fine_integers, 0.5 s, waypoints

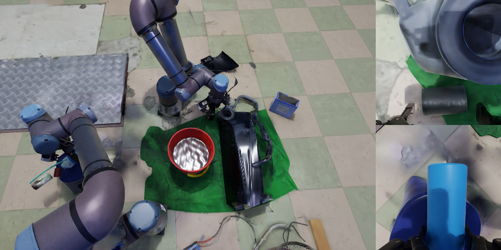R -380 -103 183, 10 -21 -97, 79 -58 20, 53. L 251 282 30, -9 0 -100, 0 -100 0, 86. Camera 179 -367 1136, -4 45 -89, 100 9 0
-38015,-10337,18321,26086,12931,-25,5263,25091,28161,2974,31373,-11,-1420,8584

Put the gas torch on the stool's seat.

-38080,-10291,16987,26091,12951,-12,2034,24948,28191,1607,31377,-149,-1290,8203
